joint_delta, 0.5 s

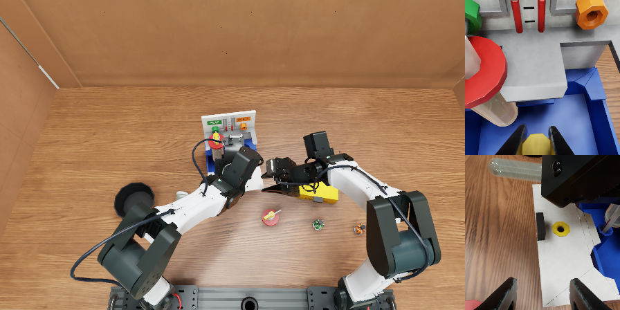R joints 13 101 58 -28 -54 -72, 309 -42 116, 1 83 -56, 100 3 6, 39. L joints -38 97 53 -1 -30 -26, 390 56 127, 79 2 -61, 3 -100 1, 17. Camera -18 47 923, 46 1 -89, 1 -100 -1

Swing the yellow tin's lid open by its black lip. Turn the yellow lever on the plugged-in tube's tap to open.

R545365413498787604509 L496496495506495500527
